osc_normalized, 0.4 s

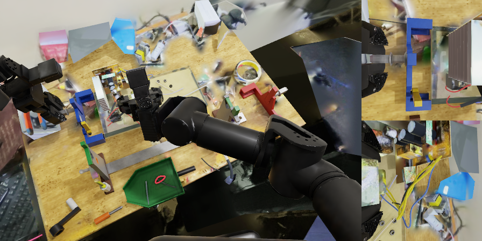R 615 74 59, 75 13 -64, 13 -99 -6, 66. L 581 317 84, 2 -23 -97, -99 -14 2, 14. Camera 157 24 823, 40 -9 -91, -21 -98 0

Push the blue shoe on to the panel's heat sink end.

[-0.001, -0.002, -0.003, 0.000, 0.000, 0.000, 0.43, 0.007, -0.056, -0.004, 0.000, 0.000, 0.000, 1.00]
